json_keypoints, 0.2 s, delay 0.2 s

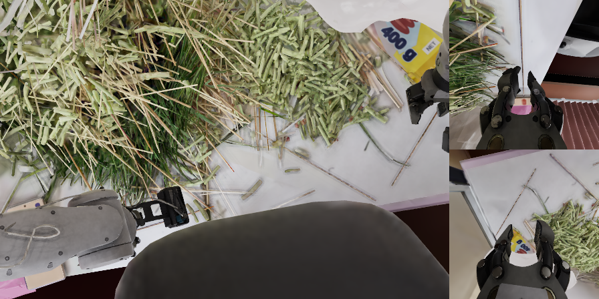R 349 -379 124, -26 3 -97, 11 99 0, 45. L 218 186 41, -1 0 -100, -99 -14 1, 13. Camera 185 10 1033, 16 -2 -99, -15 -99 0
{"right": {"points": [379.2, -383.0, 239.9, 344.8, -411.7, 123.9, 352.3, -347.0, 123.9]}, "left": {"points": [218.8, 185.4, 161.3, 201.5, 183.4, 41.4, 234.4, 188.3, 41.2]}}

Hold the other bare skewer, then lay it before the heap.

{"right": {"points": [379.3, -383.0, 239.7, 344.8, -411.2, 123.8, 352.2, -347.3, 123.9]}, "left": {"points": [231.9, 149.4, 191.6, 207.8, 139.1, 73.2, 240.4, 150.0, 70.7]}}
